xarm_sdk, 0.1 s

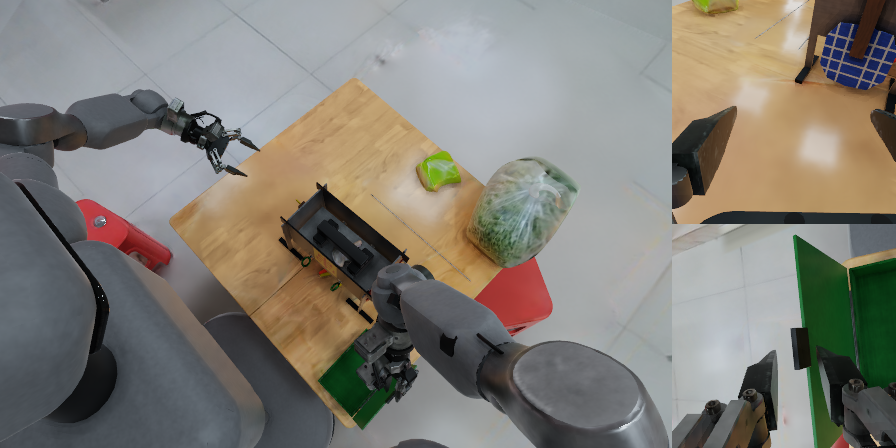R 254 -260 187, -32 -40 -86, -4 91 -41, 29. L 403 412 123, 42 -82 -38, -88 -48 5, 87. Camera 171 -177 1111, 26 28 -93, 73 -68 0
right.set_servo_cartesian([254.2, -260.1, 187.1, -154.6, -18.0, 174.5])
right.set_gripper_position(277)
left.set_servo_cartesian([403.2, 412.0, 122.7, 172.2, -67.3, -54.3])
left.set_gripper_position(837)

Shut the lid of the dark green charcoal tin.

right.set_servo_cartesian([247.4, -266.4, 172.9, -154.6, -18.1, 174.2])
right.set_gripper_position(271)
left.set_servo_cartesian([403.4, 411.9, 123.0, 172.1, -67.4, -54.2])
left.set_gripper_position(847)
